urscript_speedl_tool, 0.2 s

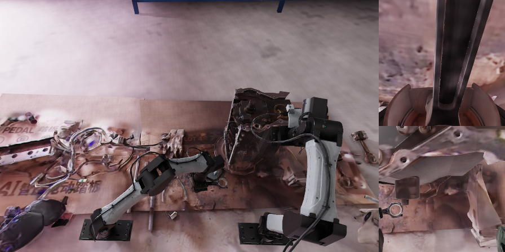R 338 667 402, 1 89 45, 100 0 -2, 98. L 9 1050 363, -20 98 -5, 20 -1 -98, 71. Camera 1134, -2 82 57, 100 2 0

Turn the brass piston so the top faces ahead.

speedl(in_tool([0.000, 0.000, 0.000, 0.00, 0.00, 0.00]), a=5) # right
rq_move(0) # right
speedl(in_tool([0.035, -0.068, -0.001, 0.32, -0.01, 1.47]), a=5) # left
rq_move(179) # left
